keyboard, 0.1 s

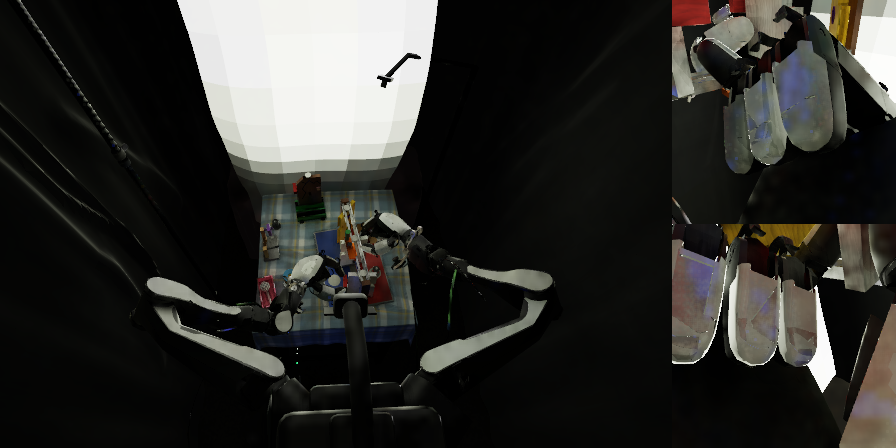R 91 1013 550, -97 14 -20, 20 -1 -98, 11, tips 41 93 68, 45 61 78, 26 79 3, 39 82 -12, 57 74 -22. L 26 1014 422, 95 31 0, 0 0 100, 32, tips 23 -101 81, 24 -48 85, 19 -76 14, 35 -76 4, 52 -75 -7. Camera 1162, 1 85 52, 100 -1 0

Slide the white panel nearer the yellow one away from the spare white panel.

R> z17 L> x1
